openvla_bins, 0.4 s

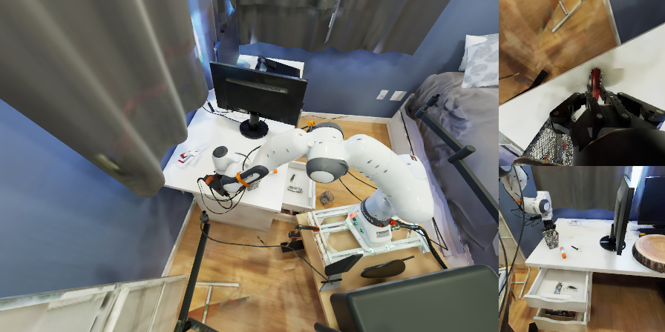R -128 126 1153, 0 55 84, -77 -53 35, 25. Camera 1046, 0 -55 -84

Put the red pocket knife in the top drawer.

139 95 78 128 106 98 29
